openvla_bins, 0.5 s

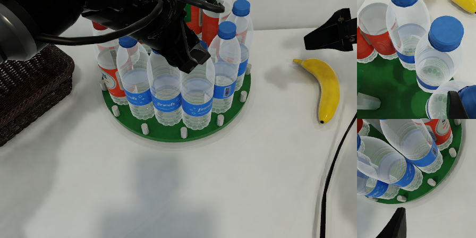R 244 -129 468, -50 4 87, 84 -21 49, 100. L 29 -112 470, 62 15 77, 41 76 -49, 30. Camera 587, -4 -54 -84

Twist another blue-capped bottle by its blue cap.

128 128 128 128 128 128 255 135 110 109 133 158 164 47
